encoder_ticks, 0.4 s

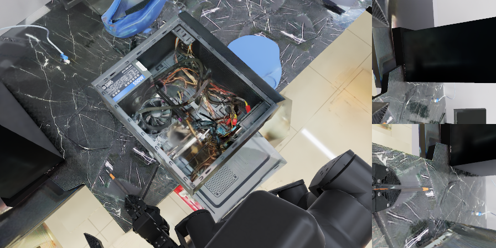R joints -2 -3 63 -108 -29 25 -73, 349 104 28, 86 2 -51, 3 -100 0, 7. L joints 52 23 18 -144 26 14 -1, 363 294 138, 96 -13 -25, -14 -99 -2, 108. Camera 169 47 1014, 23 -22 -95, -68 -74 0
2030,2012,2766,815,1715,2337,1222,7,2642,2307,2258,411,2348,2211,2037,108

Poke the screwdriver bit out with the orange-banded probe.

2019,2003,2776,834,1705,2313,1222,0,2642,2307,2258,411,2348,2211,2037,108
